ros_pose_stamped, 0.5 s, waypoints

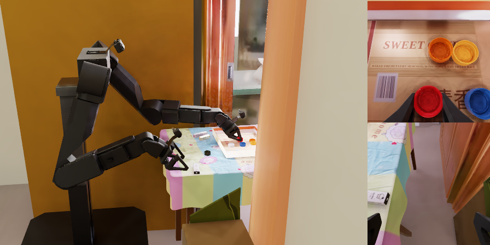R 332 -265 102, 83 1 -56, 1 -100 0, 99. L 663 139 22, 67 3 -75, 3 -100 -1, 28. Camera 150 -1693 791, 12 93 -34, 99 -13 0
right_pose: {position: {x: 0.3317, y: -0.2648, z: 0.1015}, orientation: {x: -0.883, y: -0.006, z: -0.469, w: 0.003}}
right_gripper: {position: 0.0994}
left_pose: {position: {x: 0.6632, y: 0.1391, z: 0.0218}, orientation: {x: -0.934, y: -0.010, z: -0.357, w: 0.010}}
left_gripper: {position: 0.0282}

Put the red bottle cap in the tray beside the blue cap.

right_pose: {position: {x: 0.3317, y: -0.2646, z: 0.1014}, orientation: {x: -0.883, y: -0.006, z: -0.469, w: 0.003}}
left_pose: {position: {x: 0.6648, y: 0.1306, z: 0.0228}, orientation: {x: -0.934, y: -0.010, z: -0.357, w: 0.005}}
left_gripper: {position: 0.0178}
